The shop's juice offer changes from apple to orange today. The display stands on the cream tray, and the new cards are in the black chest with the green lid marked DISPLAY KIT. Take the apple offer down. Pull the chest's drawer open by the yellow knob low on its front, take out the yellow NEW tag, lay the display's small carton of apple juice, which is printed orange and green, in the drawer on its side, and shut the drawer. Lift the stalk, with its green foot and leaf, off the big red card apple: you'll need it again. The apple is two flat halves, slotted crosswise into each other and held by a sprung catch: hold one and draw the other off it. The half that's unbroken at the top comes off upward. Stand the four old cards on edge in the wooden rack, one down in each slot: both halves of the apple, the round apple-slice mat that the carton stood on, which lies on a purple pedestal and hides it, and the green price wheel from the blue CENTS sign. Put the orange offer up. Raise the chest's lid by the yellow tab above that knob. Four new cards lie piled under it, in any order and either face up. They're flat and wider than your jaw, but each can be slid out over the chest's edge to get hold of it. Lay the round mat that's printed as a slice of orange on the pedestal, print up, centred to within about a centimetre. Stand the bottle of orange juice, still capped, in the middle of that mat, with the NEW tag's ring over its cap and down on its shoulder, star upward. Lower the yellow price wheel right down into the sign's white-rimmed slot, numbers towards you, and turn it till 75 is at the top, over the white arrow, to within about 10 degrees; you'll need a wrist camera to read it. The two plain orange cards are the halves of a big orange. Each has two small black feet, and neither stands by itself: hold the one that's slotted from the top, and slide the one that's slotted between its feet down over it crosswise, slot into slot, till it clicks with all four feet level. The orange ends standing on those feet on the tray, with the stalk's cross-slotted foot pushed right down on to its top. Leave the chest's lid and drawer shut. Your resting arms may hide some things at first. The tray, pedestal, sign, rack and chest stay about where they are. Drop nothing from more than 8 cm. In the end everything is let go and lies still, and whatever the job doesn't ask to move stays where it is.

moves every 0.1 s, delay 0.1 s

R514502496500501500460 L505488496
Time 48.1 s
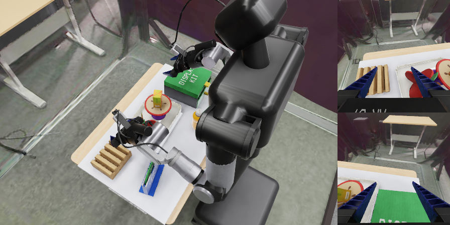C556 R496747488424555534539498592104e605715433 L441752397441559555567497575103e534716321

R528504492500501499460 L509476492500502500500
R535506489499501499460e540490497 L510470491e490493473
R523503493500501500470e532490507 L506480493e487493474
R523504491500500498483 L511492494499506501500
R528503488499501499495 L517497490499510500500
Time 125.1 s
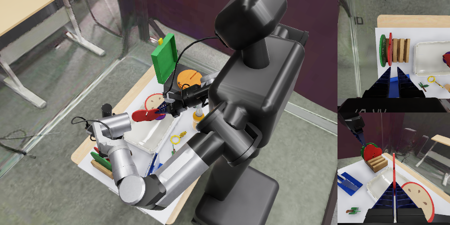C556 R481746417411545492482482597006e601712452 L438750369480597516551496586023e478675302

R504485529507501507494 L515476529505495495500
R504491530507502506494 L514478527505495495500
R506490528507501506494 L513478527505494495500
R509493529507501505494 L515479527505494495500
R509492528507500505494 L515479528505495495500
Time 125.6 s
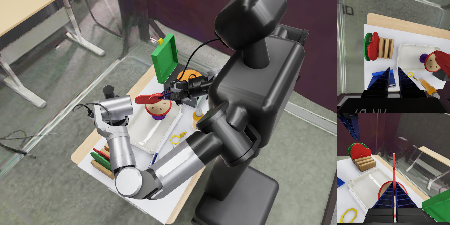C556 R486741436406535501488466593006e613707456 L447737385489597523538482591025e475675309

R511486522508499506494 L515480528505495495500
R513479516509499507494e525492495 L515480528505494495500
R514477512509499507494e526493491 L515481528505495495500
R507484507505499505494 L515482529505495495500
R500491500501499503494 L516483529505494495500
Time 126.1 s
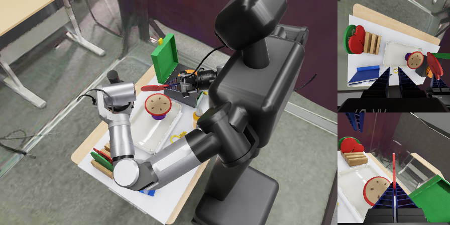C556 R492736445404528505491452587006e622703456 L455729397495595530527472592025e472676317

R497493497 L516483528505494495500
R497494497 L516484529505494494500e494495515
R497494497 L517486530505494494500e495494516
R497494497 L516488529505494495500
R497494497 L519490529505495494500
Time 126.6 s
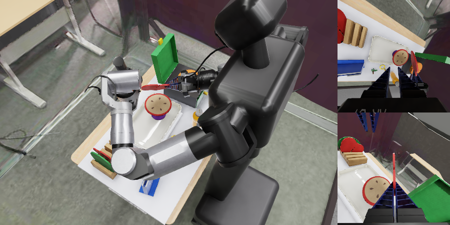C556 R493735445404527505491452587006e624703456 L465721414501592539511461591025e471676326

R498495498 L520491529504495493500
R498496499 L518492527504495494500
R499497500 L511495517503497496500
R499498500 L509497513502497497500
R499498499 L510497514502497496500e499498507
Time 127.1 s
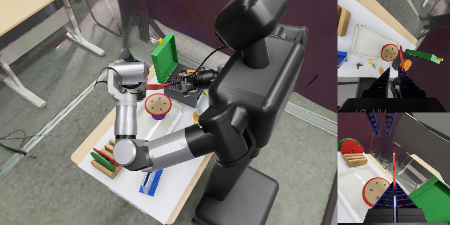C556 R492734445404526505491452587006e623703456 L472718424506589545500455589025e471678333

L511497513502498497500e499497507
L507498509501498498500
L507498509501499498500
L505498508
L504499506501499499500
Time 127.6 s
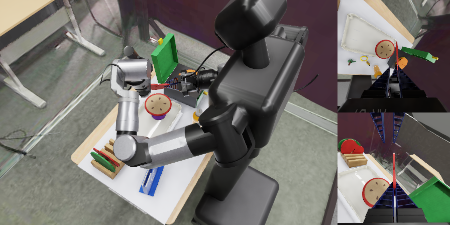C556 R492734445404526505491452587006e623703456 L477717430509588547495453588025e471678337

L504499505501498499500
L505499505501499498500
L505499506
L503499504500499499500
L501499502
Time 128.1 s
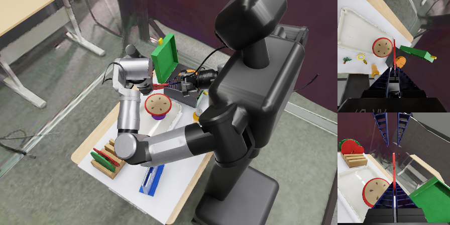C556 R492734444404526505491452587006e623703456 L479717433511587548491452588025e472679339

hold
hold
hold
L501509505
L501516509
L502517508
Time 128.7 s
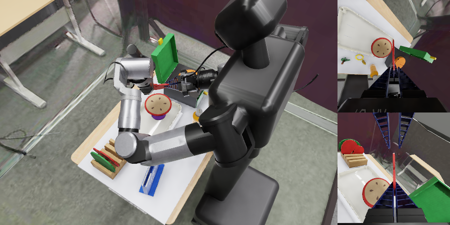C556 R492734444404526505491452587006e623703456 L480720435510587548492452587025e472680340

L501513506
L501511505
L500510504
L500508503
L501507503
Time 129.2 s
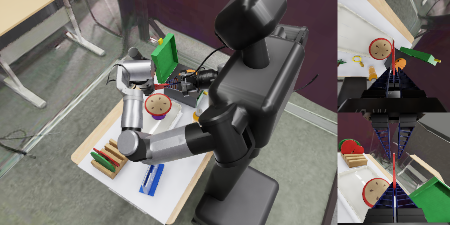C556 R492734444404526505491452587006e623703456 L480724438510587548491452587025e473682342

L501507503
L501507502
L500507502
L500504502500500500474
L500502500500500500474
